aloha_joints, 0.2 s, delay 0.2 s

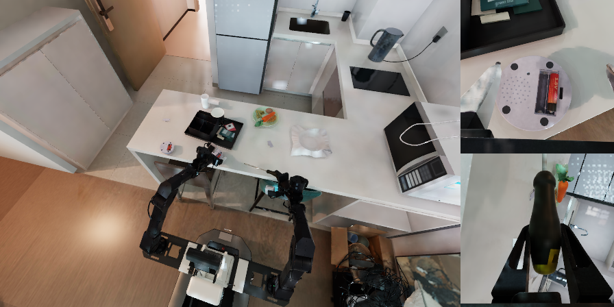R joints 6 114 -83 -1 23 -106, 498 -208 135, 76 49 -43, 32 30 90, 28. L joints -16 133 -98 -3 -2 3, 566 153 80, 84 -28 -47, -34 -94 -6, 101. Camera 26 -81 1023, 51 14 -85, 28 -96 0
[-0.288, 2.319, -1.703, -0.057, -0.031, 0.049, 1.00, 0.109, 1.998, -1.449, -0.024, 0.407, -1.849, 0.28]

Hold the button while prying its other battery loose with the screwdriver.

[-0.269, 2.369, -1.883, 0.148, -0.130, 0.129, 1.00, 0.109, 1.998, -1.449, -0.024, 0.407, -1.849, 0.00]
